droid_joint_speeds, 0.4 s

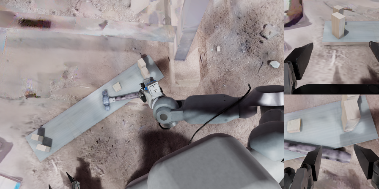R joints -42 58 -42 97 80 -11 62, 410 -90 118, 54 -1 -84, -1 -100 1, 51. L joints 114 -69 -32 -85 -28 -34 -4, 210 404 133, 91 18 -37, 19 -98 0, 83. Camera 113 70 1455, 20 -9 -97, -43 -91 0

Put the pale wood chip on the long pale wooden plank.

[-0.13, -0.27, 0.03, 0.31, 0.01, 0.09, 0.08, 0.49, 0.00, 0.00, 0.00, 0.00, 0.00, 0.00, 0.00, 0.18]
